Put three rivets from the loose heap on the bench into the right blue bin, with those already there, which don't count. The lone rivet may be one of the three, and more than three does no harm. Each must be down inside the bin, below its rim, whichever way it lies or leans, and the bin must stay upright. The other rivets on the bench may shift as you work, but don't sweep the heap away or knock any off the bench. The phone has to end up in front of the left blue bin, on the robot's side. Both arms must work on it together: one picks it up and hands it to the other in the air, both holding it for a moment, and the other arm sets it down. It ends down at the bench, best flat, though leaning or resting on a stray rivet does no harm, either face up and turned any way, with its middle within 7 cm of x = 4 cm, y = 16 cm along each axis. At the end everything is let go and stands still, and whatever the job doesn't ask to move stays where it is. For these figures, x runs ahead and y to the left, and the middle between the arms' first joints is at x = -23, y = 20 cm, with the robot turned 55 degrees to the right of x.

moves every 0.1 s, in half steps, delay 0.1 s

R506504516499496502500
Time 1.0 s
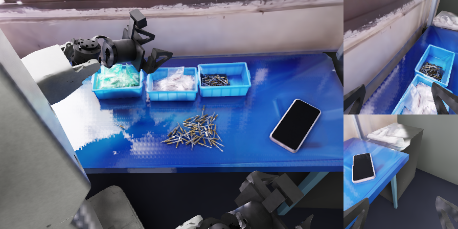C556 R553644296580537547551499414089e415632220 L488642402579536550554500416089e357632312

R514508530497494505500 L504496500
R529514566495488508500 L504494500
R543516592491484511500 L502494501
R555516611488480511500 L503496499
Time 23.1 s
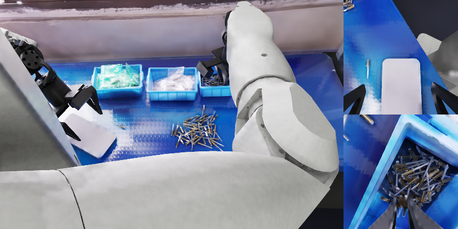C556 R534672394491600496452499588015e530591291 L441660348547583472450499414088e311586378

hold
hold
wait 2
R500500500500500500514
R500500500500500500509
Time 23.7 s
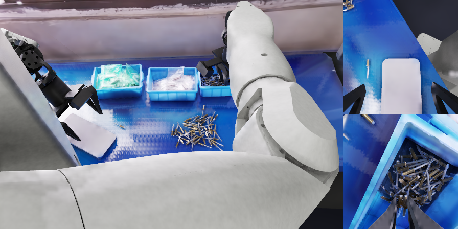C556 R534672394492600496452499588015e530591291 L441660348547583472450499414088e311586378

R500500500500500500507
hold
hold
hold
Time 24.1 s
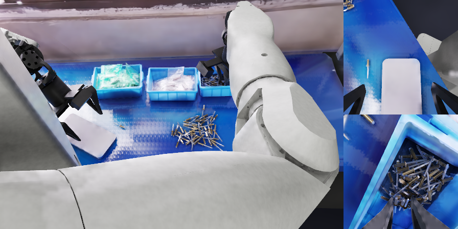C556 R534672394492600496452499588023e530591291 L441660348547583472450499414088e311586378

R500482500
R500464500
R498440503
R503426502
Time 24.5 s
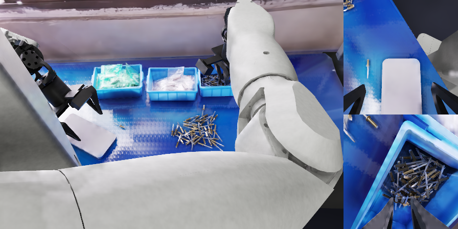C556 R533668393492600495451500587023e531590290 L441660348547583472450499414088e311586378

R506432502
R506442502
R503460499
R498468499
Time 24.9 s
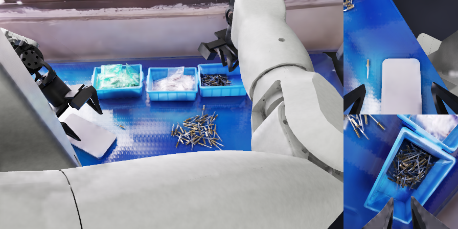C556 R534655394492600496451500587023e535586289 L441660348547583472450499414088e311586378

R498484499
R500496500
R500500500
hold
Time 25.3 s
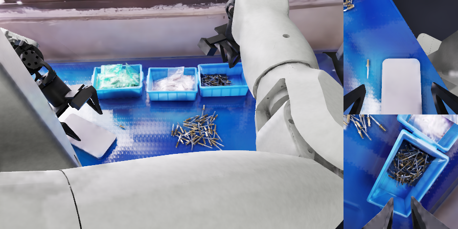C556 R534652394492600496451500587023e536584288 L441660348547583472450499414088e311586378

hold
hold
hold
hold
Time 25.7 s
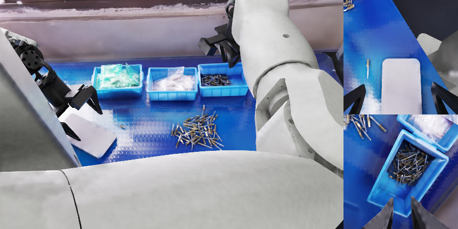C556 R534652394492600496451499587023e536584288 L441660348547583472450499414088e311586378

hold
hold
hold
hold
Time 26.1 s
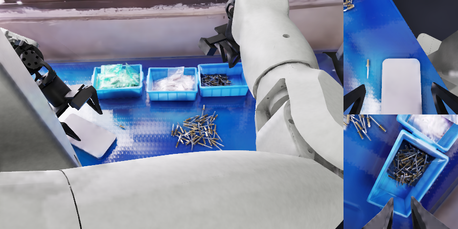C556 R534652394492600496452499587023e536584288 L441660348547583472450499414088e311586378

hold
hold
hold
hold
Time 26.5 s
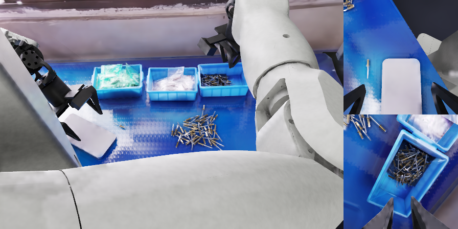C556 R534652394492600496452499587023e536584288 L441660348547583472450499414088e311586378

done
